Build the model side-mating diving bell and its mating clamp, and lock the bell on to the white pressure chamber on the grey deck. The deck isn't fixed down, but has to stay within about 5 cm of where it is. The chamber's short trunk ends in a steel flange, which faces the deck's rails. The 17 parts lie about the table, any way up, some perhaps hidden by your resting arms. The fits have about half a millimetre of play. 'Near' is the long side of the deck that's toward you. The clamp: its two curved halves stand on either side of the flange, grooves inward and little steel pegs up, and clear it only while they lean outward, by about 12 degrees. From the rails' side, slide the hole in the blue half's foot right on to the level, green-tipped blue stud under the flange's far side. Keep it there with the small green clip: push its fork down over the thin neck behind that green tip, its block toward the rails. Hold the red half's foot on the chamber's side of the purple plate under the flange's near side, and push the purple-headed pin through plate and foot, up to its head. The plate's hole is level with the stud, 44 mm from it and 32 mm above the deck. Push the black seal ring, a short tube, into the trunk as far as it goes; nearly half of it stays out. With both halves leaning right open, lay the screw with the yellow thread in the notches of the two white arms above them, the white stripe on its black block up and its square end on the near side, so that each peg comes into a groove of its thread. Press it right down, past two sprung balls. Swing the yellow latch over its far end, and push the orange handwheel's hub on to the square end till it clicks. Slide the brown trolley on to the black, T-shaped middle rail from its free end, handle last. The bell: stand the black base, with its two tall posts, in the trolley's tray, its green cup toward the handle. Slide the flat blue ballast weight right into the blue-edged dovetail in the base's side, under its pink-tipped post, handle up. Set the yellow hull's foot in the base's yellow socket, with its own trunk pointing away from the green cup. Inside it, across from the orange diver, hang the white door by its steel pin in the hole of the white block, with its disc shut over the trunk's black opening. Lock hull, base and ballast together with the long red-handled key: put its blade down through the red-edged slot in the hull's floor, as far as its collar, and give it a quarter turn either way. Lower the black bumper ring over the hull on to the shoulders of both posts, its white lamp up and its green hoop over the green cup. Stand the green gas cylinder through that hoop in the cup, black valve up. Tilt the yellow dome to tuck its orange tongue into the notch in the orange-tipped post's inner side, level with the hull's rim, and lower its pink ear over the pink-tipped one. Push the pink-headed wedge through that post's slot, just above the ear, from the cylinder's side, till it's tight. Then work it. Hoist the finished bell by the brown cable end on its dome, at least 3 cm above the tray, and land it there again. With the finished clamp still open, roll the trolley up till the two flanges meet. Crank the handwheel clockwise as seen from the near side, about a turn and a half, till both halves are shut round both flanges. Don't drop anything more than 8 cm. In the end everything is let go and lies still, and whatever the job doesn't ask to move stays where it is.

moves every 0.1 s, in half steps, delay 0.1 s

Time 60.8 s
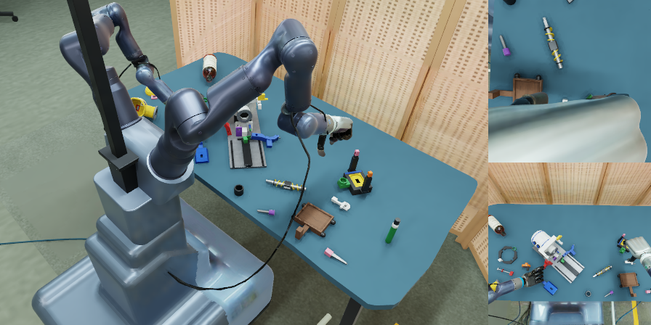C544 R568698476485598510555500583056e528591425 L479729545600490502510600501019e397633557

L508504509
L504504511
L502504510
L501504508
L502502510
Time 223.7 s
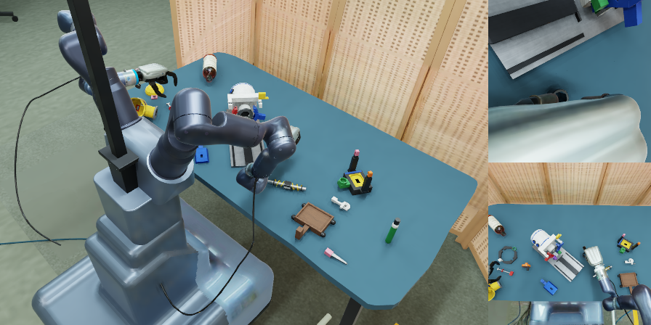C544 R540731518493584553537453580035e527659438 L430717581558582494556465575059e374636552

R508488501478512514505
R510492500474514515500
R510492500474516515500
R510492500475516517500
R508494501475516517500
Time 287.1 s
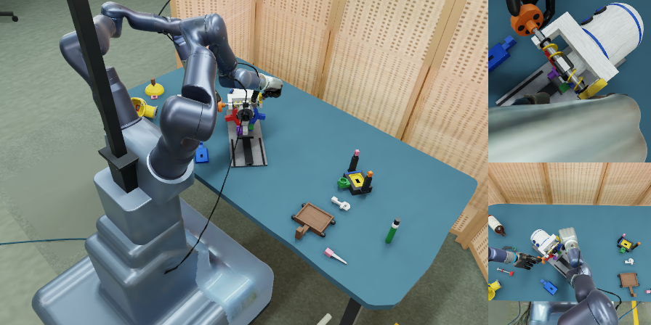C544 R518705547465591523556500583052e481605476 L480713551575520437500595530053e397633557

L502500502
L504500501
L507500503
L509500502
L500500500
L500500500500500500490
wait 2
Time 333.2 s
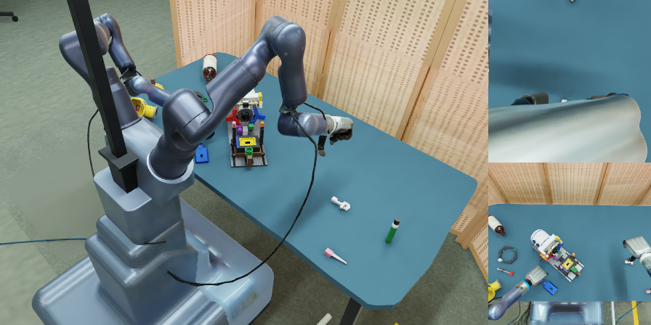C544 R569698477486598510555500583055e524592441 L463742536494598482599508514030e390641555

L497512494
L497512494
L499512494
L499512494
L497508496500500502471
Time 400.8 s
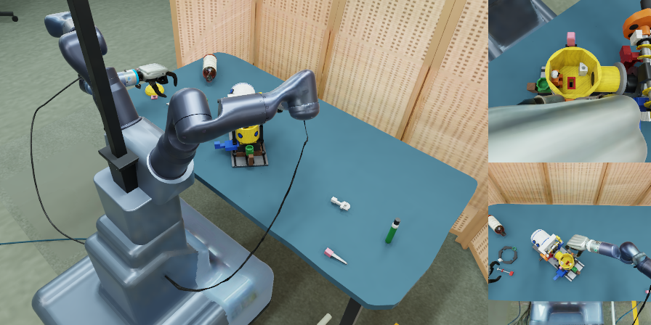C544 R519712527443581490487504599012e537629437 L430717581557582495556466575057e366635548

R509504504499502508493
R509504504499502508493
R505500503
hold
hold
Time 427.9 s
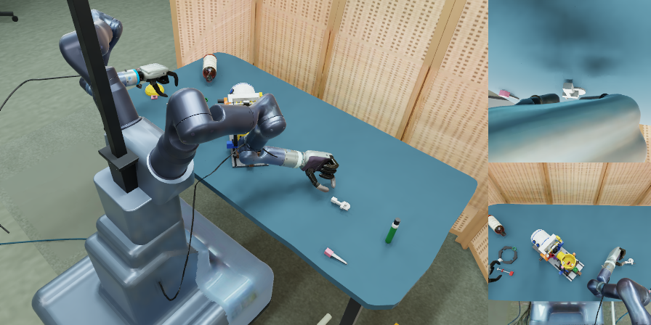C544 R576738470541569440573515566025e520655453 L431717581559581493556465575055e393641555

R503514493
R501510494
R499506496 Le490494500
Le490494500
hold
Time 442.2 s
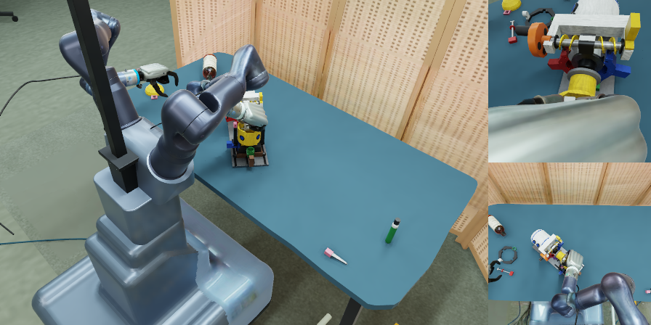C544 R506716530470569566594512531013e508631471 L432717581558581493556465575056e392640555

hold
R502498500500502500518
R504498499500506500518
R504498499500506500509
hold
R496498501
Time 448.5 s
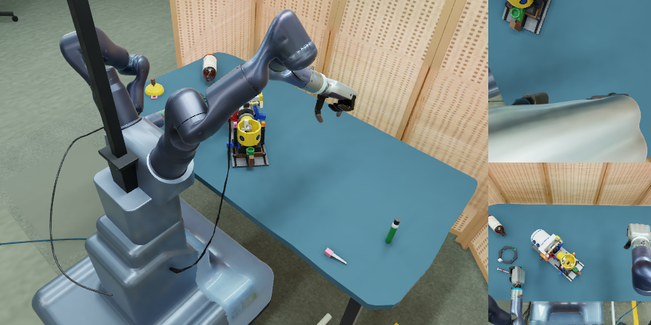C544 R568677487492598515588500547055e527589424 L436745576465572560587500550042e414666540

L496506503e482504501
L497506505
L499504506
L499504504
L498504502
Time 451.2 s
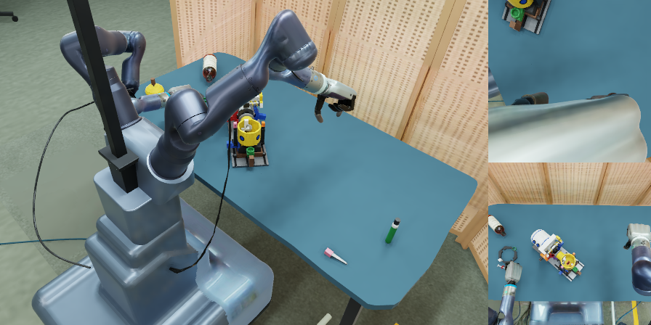C544 R568677487492598515588500547055e527589424 L442729576480587546589496546025e411646552

L547428499475508476490
L550428495474510478490
L549426491474512480490
L552426482474514480490
L553426478474514480490
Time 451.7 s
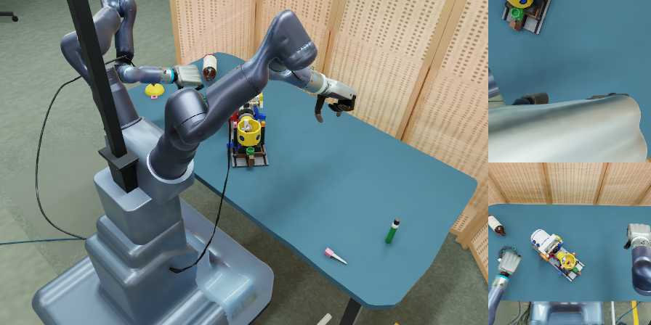C544 R568677487492598515588500547055e527589424 L454712573502598522590489541025e406619556

L554426472474516482490
L555424469476518482490
L558426463477520484490
L559426458475520484490
L561430454475520486490
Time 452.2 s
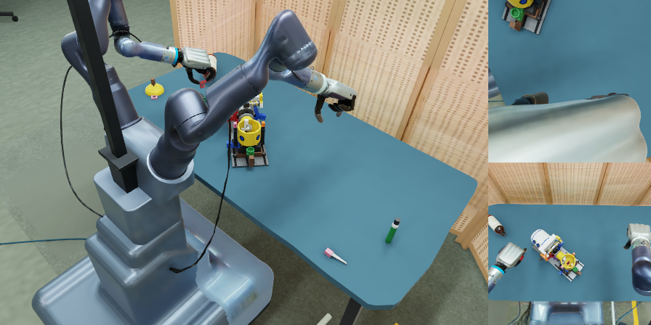C544 R568677487492598515588500547055e527589424 L469693563520598493593483532025e400598552

L561436454475520488490
L557452455476518492490
L552464460481516495490
L540474466485512497490
L544482463481512497490
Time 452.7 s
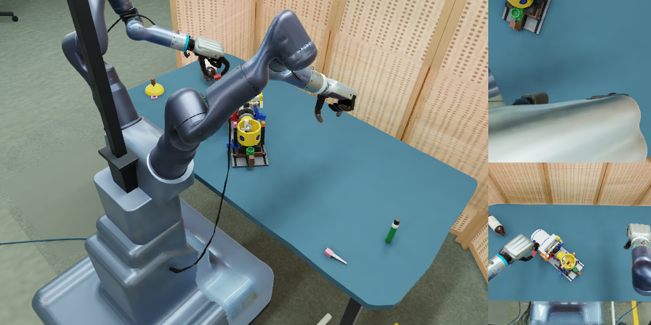C544 R568677487492598515588500547055e527589424 L481683552524592471595483524025e399590547

L551488456475512498490
L542492462484512499490
L542500462482510501490
L548506454474510505490
L539506460482510503490
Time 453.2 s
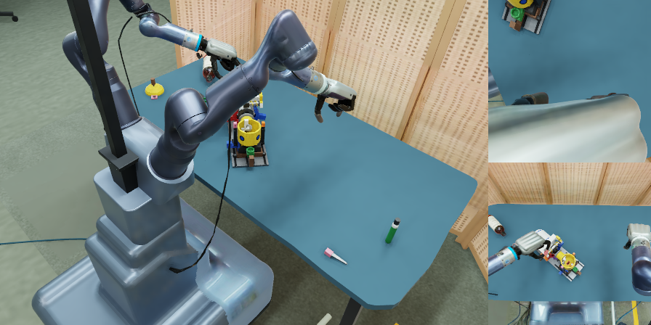C544 R568677487492598515588500547055e527589424 L492681543522583449597487521025e404592548

L538512462483510505490e527528511
L547518455475510507490
L538516462482510503490
L535520461482510503490
L541522460478508504490
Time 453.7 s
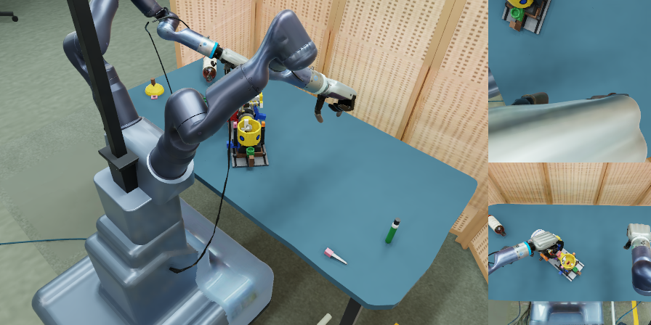C544 R568677487492598515588500547055e527589424 L503685532514571431599497516025e413600550

L537524459482510503490
L522528476490506502490
L510532488
L503530493
L503522495496500501490
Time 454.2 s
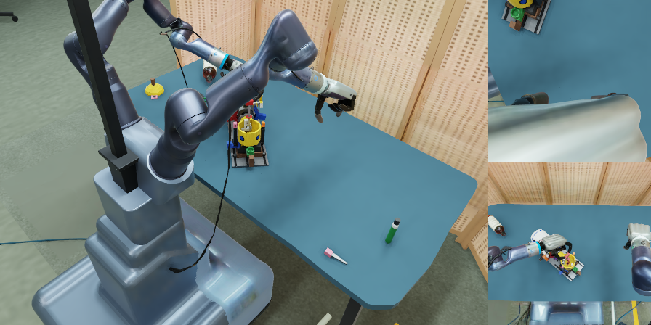C544 R568677487492598515588500547055e527589424 L508692527509565425599500512025e421607551

L506512497
L502512498
L502510498
L502512498
L502510500
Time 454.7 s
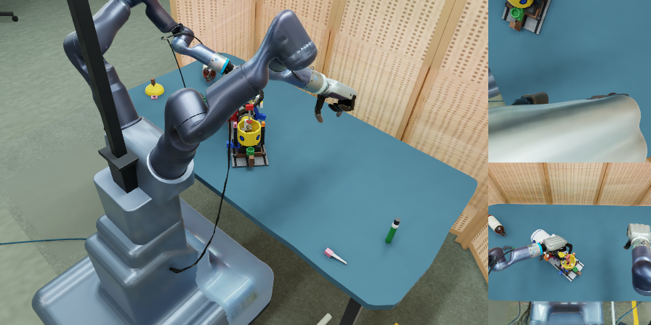C544 R568677487492598515588500547055e527589424 L508697526509564424599501512025e422611551

L502510500
L502508500
L500504498
hold
hold
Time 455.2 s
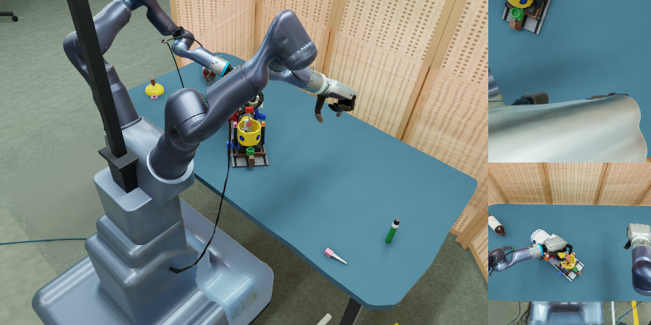C544 R568677487492598515588500547055e527589424 L508699526509564424599501512025e423613552

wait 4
L500502500
L500504500
L500514500502500500490
L502518502
L502514502
L500512502
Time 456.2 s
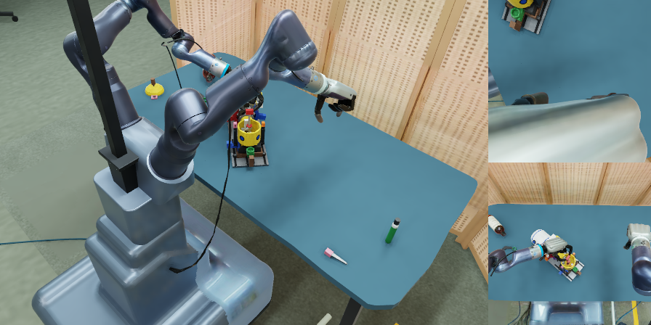C544 R568677487492598515588500547055e527589424 L509701526509564424599500511025e423615552

L500514502502500502490
L500510500
L500510502
L500512500
L500514500
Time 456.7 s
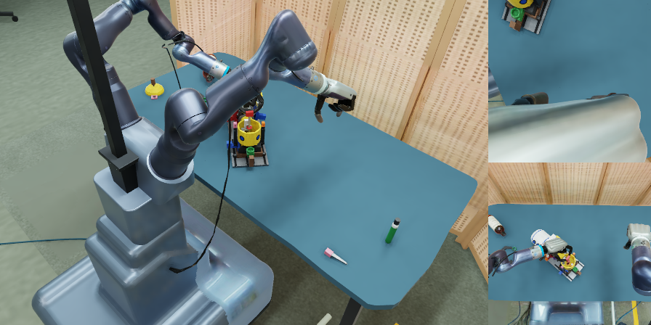C544 R568677487492598515588500547055e527589424 L509703527509565425599500512025e423617552

L500514500502500500490
L500508502
hold
hold
hold
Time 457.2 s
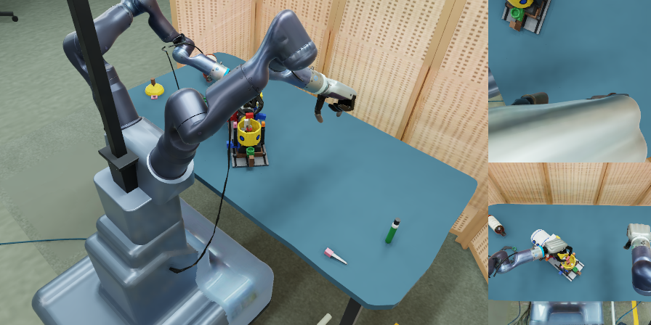C544 R568677487492598515588500547055e527589424 L509705527509566425599500512025e423619552

L498504500500498502490
L498508500501498504490
L498508500
L500506500
L500506500
L500506500
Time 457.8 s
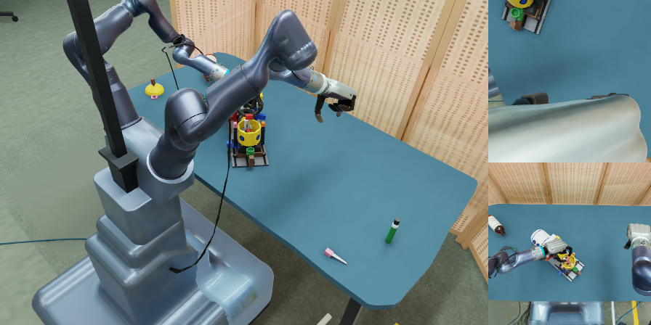C544 R568677487492598515588500547055e527589424 L508707527508566425599501512025e424619552

L498506502
L498506502
L498506500
L498508500
L498508502
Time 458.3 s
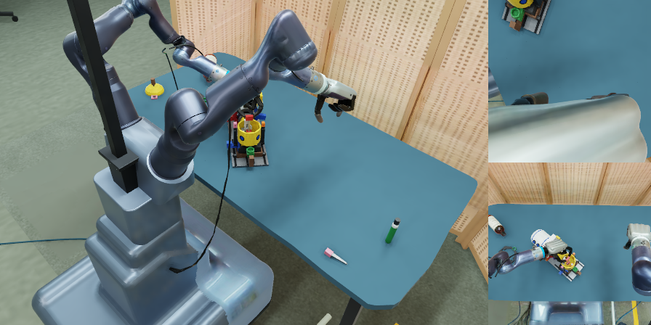C544 R568677487492598515588500547055e527589424 L508708527508566425599501512025e424620552

L498508502
L498512502
L498514500
L498516500
L498514500
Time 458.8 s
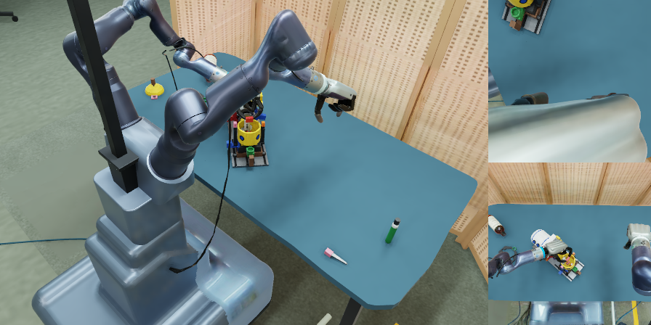C544 R568677487492598515588500547056e527589424 L509710527509566425599501513025e424622552

L498514500
L498514500
L498514500
L498514500
L498514500
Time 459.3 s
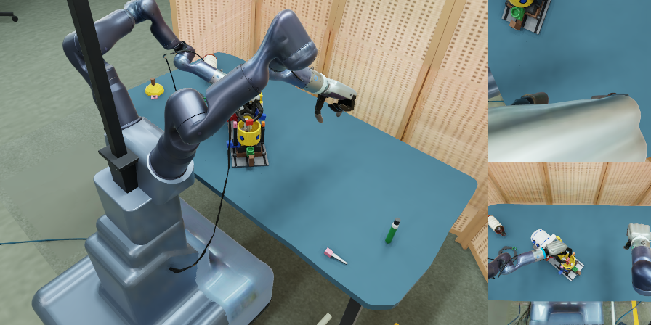C544 R568677487492598515588500547056e527589424 L509713527509566425599502513025e425625552

L498514500
L498512500
L498508500
L498506500
L498506500
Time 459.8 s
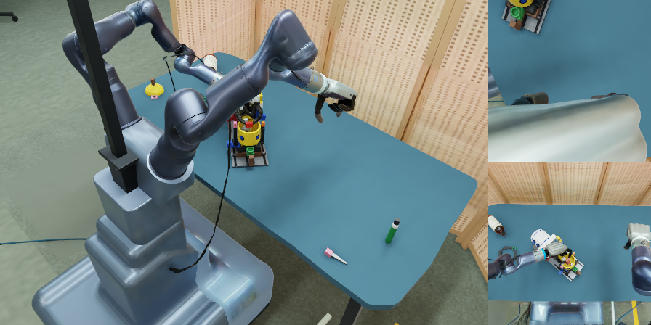C544 R568677487492598515588500547056e527589424 L508715527509566425599502513025e425627552

L498506500
L498506500
L498506500
L500500500
hold
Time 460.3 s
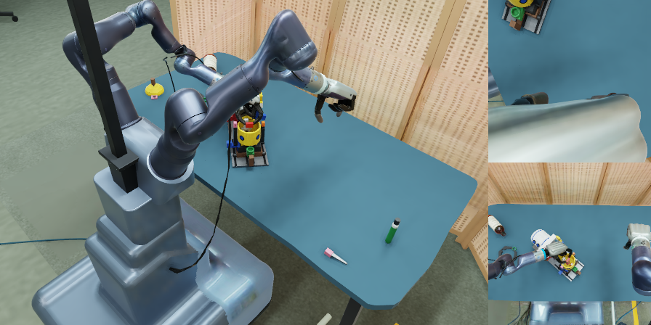C544 R568677487492598515588500547056e527589424 L509716527509566425599501513025e425627552

hold
hold
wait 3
L500500500500500498523
L500500500500500498523
L500500500500500500516
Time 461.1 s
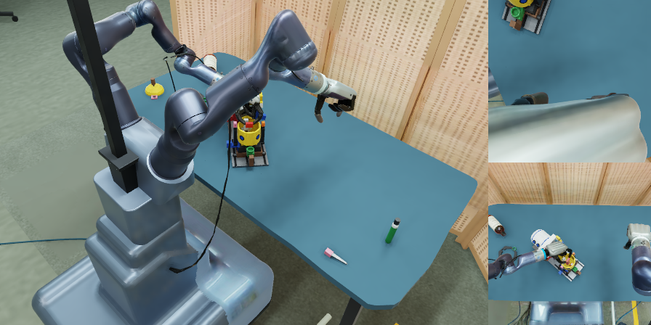C544 R568677487492598515588500547056e527589424 L509716527509566425599501513030e425627552

L502500500500500500505
hold
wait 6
L500474500
L500450500
L484432521499492494521
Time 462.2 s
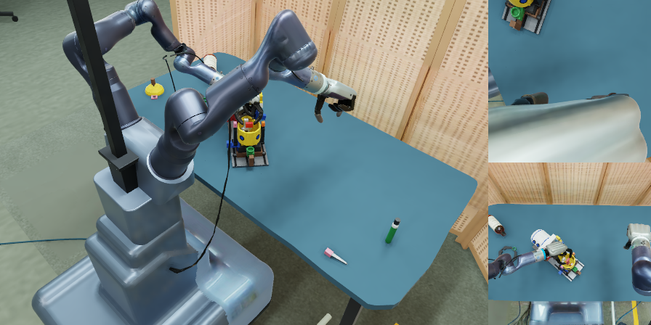C544 R568677487492598515588500547056e527589424 L508713526508566425599502512037e424625552

L463430540499484492521
L451450554499480492511
L451468552500480490500
L448480550500480490500
L467486533497486494500
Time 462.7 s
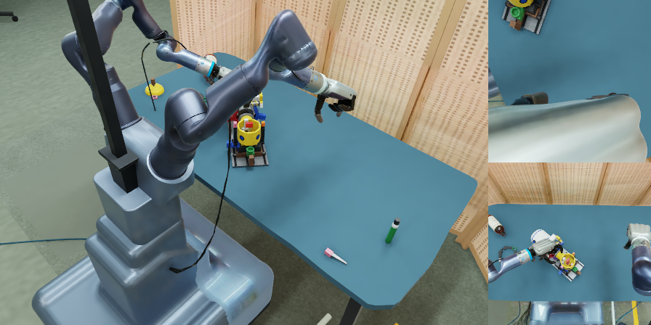C544 R568677487492598515588500547056e527589424 L498701536523566428597494525055e410616556

L467492533501486494500
L454496539505482493500
L442496549503478493500
L465496531501486496500
L463502531504486497500
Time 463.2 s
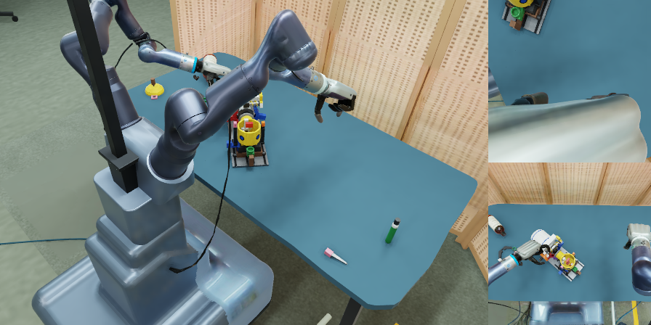C544 R568677487492598515588500547056e527589424 L487699547537566434591487538055e397616557

L452502539507482497500
L442506549507478497500
L463504531504486497500
L463508529504486497500
L452508535507482497500
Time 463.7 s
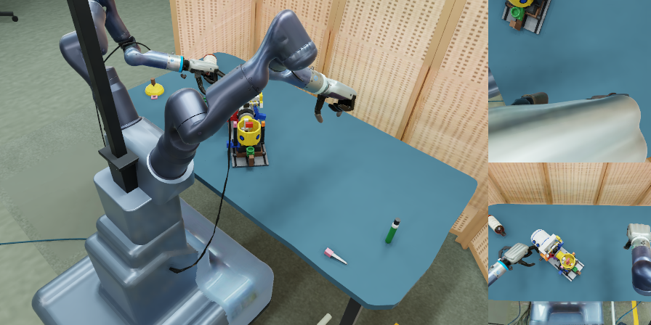C544 R568677487492598515588500547056e527589424 L477700555547568444585481549055e388617556

L439514542508478499500
L462510525506486499500
L462512523506488499500
L451514530508484499500
L438520538510480500500
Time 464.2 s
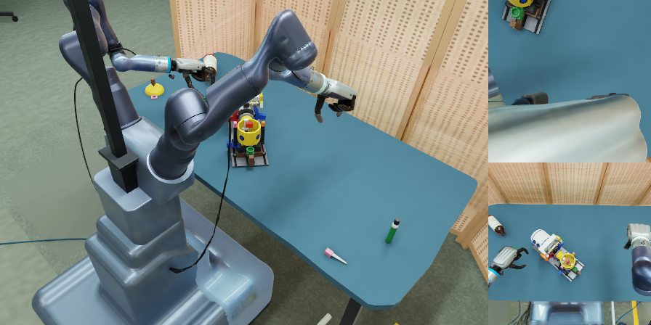C544 R568677487492598515588500547056e527589424 L466703563554571456578477558055e381620555

L462512523506488501500
L459516522504488501500
L448520528511484502500
L434526530511482504500
L461514519504488501500
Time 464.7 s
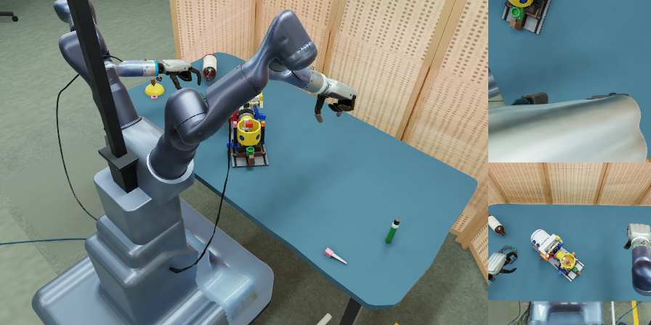C544 R568677487492598515588500547056e527589424 L452708571559576471569472567055e373625552

L459516520507488503500
L448522524511484504500
L440528525509482504500
L462518515505490503500
L470514514507492503500
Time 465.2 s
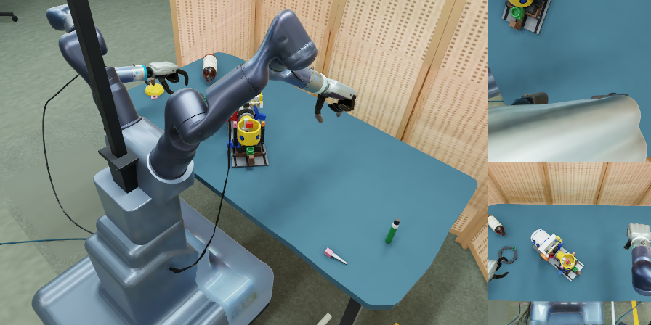C544 R568677487492598515588500547056e527589424 L441712576559579482563469571055e368630550

L470512516507492503500
L468514512504490501500
L474510511504492501500
L481510508502494502500
L485506507
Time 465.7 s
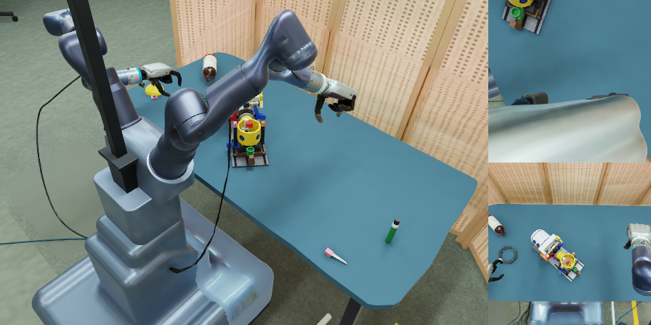C544 R568677487492598515588500547056e527589424 L434715579559580490559467574055e366633548

L487506506502496502500
L487506506
L487506505502496500500
L487506505
L489506504502496502500
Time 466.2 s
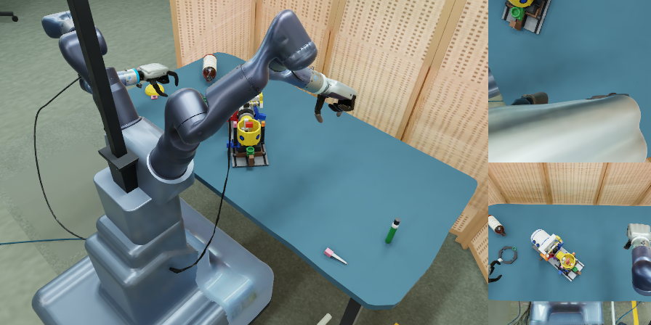C544 R568677487492598515588500547056e527589424 L431717581558581493557465575055e365635547

L493502503
hold
hold
hold
R491508504502492502465
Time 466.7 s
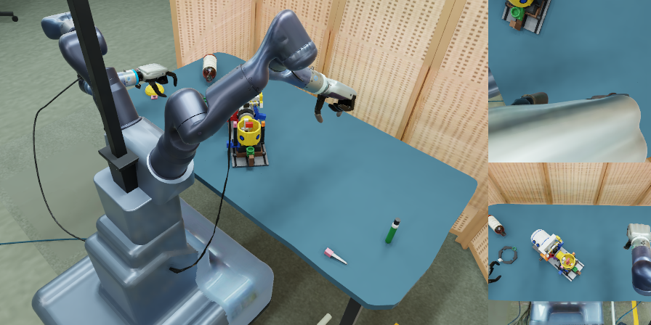C544 R568677487492598515588500547056e527589423 L430717581558581494556465575055e364636547

R483514509507484505465
R472522515509476506488
R467526518510472508500
R459530522510466510500
R458528524510466510500
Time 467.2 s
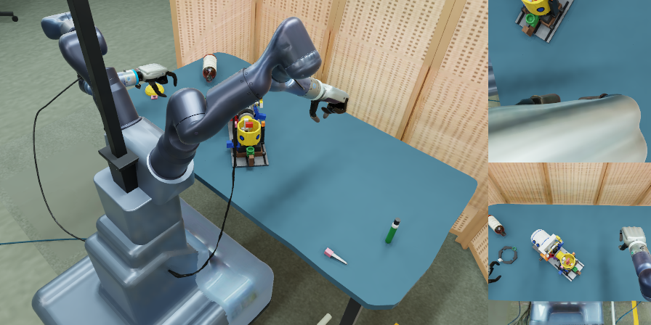C544 R561682492481596521576501565023e529592417 L430717581558581495556465575055e364636547

R451528530508464509500
R446530537508464509500
R466520523503478507500
R468516522501482506500
R456518535503474506500
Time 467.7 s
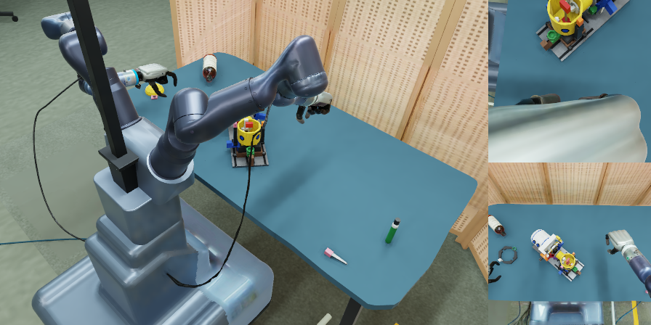C544 R551687499470593520558501582023e532598413 L430717581558581495556465575055e364636547

R455518531503476506500
R459518530501478504500
R454520539501474504500
R452518537501476506500
R450518536501476506500
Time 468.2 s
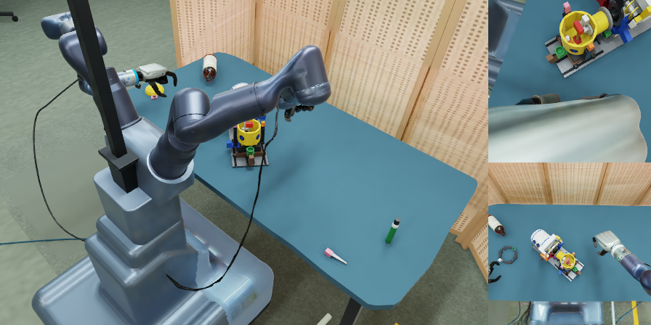C544 R539692508462592513538502592023e535604415 L430717581558581495556465575055e364636547

R446520540501472504500
R450518536501474504500
R449522534501476504500
R445528535498474502500
R447524530498474502500
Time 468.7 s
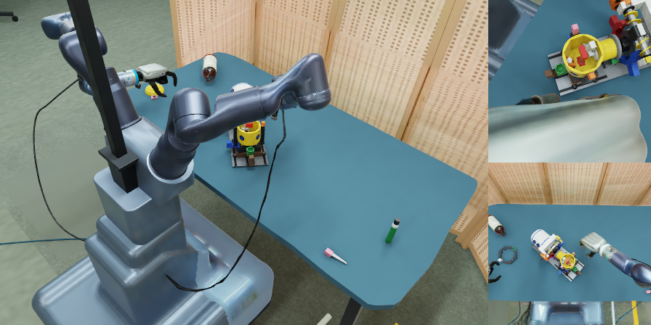C544 R529697516458591505519503598023e537610421 L430717581558581495556465575055e364636547

R450528528498474502500
R452530527498476502500
R449528524498478502500
R472516513500486500500
R479514510500490500500
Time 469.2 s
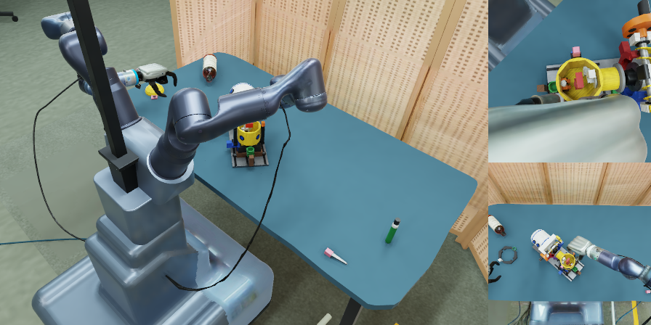C544 R517704522457590496499504600023e538617429 L430717581558581495556465575055e364636547

R478516514500490500500
R474516513498488500500
R478514510498490500500
R487510506500492500500
R490512502
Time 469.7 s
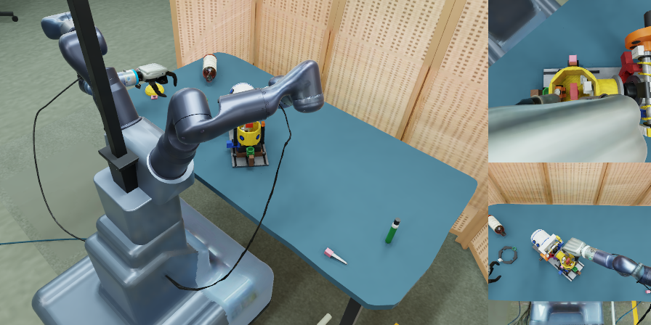C544 R512707525457590491490505599023e537621433 L430717581558581495556465575055e364636547

R494512503
R496514503
R498514502500498500500
R498514500
R498508500
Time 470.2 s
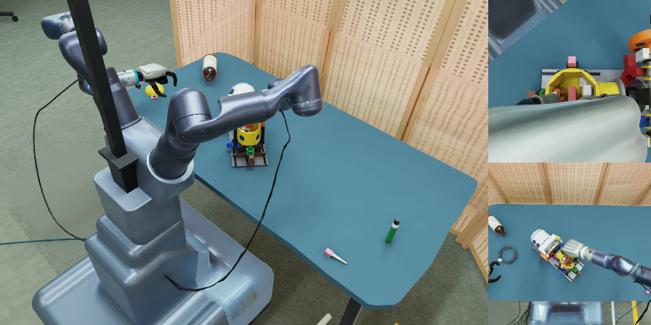C544 R511711525458590491488505599023e537624433 L430717581558581495556465575055e364636547

hold
hold
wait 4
R500504500
R500508502
R500512502
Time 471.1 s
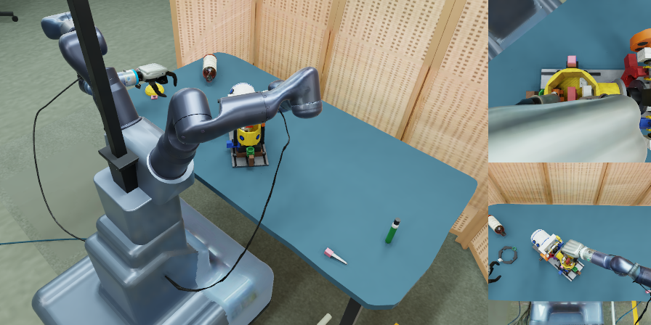C544 R511711525457590491488505599023e537625434 L430717581558581495556465575055e364636547

R500512502
R498512500
R498510502
R500508502
R502506502
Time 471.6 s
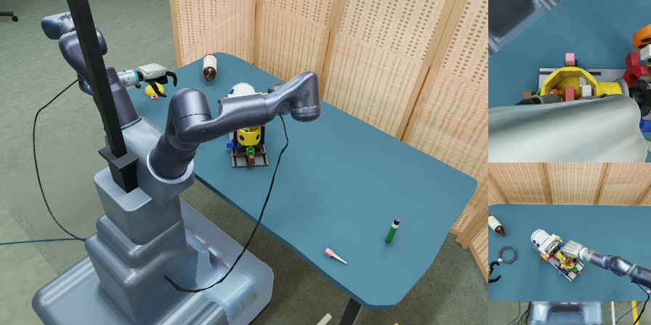C544 R511714526457590490488505599023e537628434 L430717581558581495556465575055e364636547

R500508500
R498508500
R498504500
hold
hold
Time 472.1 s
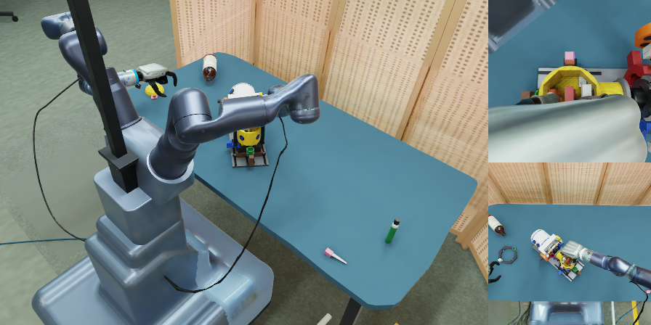C544 R511716526457590490488505599023e537629434 L430717581558581495556465575055e364636547

hold
R502500502500500500477
R502500500500498500477
R498500500498498500495
R498500500498500500495
R500500500500500500495
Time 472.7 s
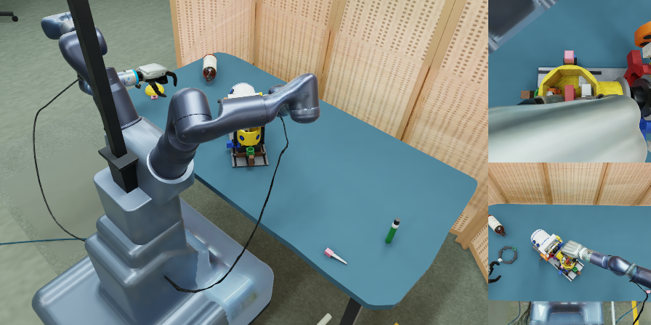C544 R511716526457590490488505599010e537629435 L430717581558581495556465575055e364636547

hold
hold
hold
hold
R500502498500514500495
R499504496500530500495
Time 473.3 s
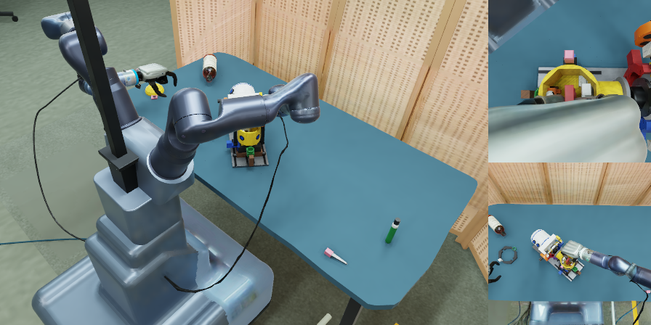C544 R511716526457590492491505600010e537629435 L430717581558581495556465575055e364636547

R501502496500536500495
R503502495498536500495
R503502495498536498495
R501502496500536498495
R501502496500536498495
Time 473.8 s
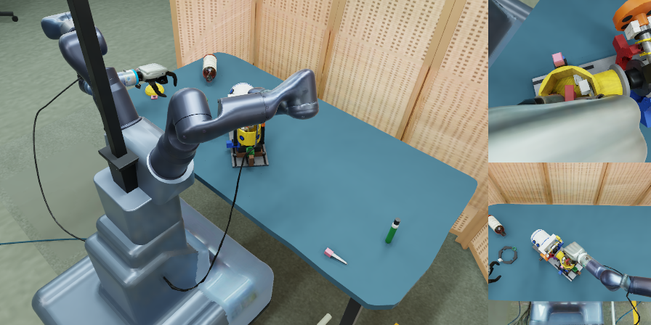C544 R511716525456590506523505597010e536629439 L430717581558581495556465575055e364636547

R501502496500536500495
R501502496500536500495
R501502496500536498495
R499502496498536498495
R499502496498536500495
